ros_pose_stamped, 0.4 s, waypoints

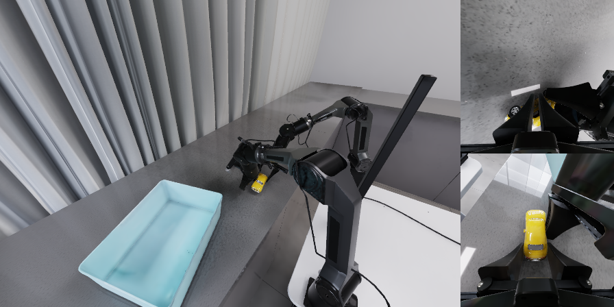R 329 31 24, 12 67 -73, 95 14 29, 42. L 352 70 34, 3 -48 -88, -2 -88 48, 7. Camera 105 584 533, 49 -67 -55, -81 -59 0
right_pose: {position: {x: 0.3291, y: 0.0308, z: 0.0243}, orientation: {x: -0.567, y: -0.737, z: -0.325, w: 0.170}}
right_gripper: {position: 0.0423}
left_pose: {position: {x: 0.3520, y: 0.0703, z: 0.0345}, orientation: {x: 0.968, y: -0.008, z: 0.018, w: 0.249}}
left_gripper: {position: 0.0072}

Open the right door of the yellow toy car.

right_pose: {position: {x: 0.3315, y: 0.0299, z: 0.0257}, orientation: {x: -0.568, y: -0.736, z: -0.328, w: 0.168}}
right_gripper: {position: 0.0375}
left_pose: {position: {x: 0.3608, y: 0.0740, z: 0.0365}, orientation: {x: 0.967, y: 0.047, z: 0.008, w: 0.251}}
left_gripper: {position: 0.0041}
